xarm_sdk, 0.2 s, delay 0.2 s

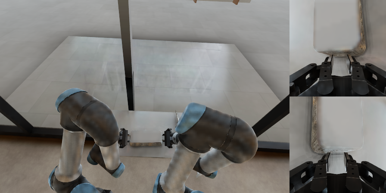R 413 -145 48, 41 39 -83, 88 5 46, 28. L 394 127 46, 40 -40 -82, -91 -5 -42, 28. Camera -68 2 1003, 68 2 -73, 5 -100 3
right.set_servo_cartesian([413.1, -144.9, 48.4, 150.7, -18.7, 103.7])
right.set_gripper_position(275)
left.set_servo_cartesian([393.7, 127.5, 46.2, -153.2, -22.7, -97.7])
left.set_gripper_position(276)

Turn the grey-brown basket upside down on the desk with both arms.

right.set_servo_cartesian([410.4, -144.2, 46.7, 150.8, -19.1, 103.7])
left.set_servo_cartesian([393.8, 127.4, 44.7, -153.1, -22.8, -97.7])
left.set_gripper_position(280)
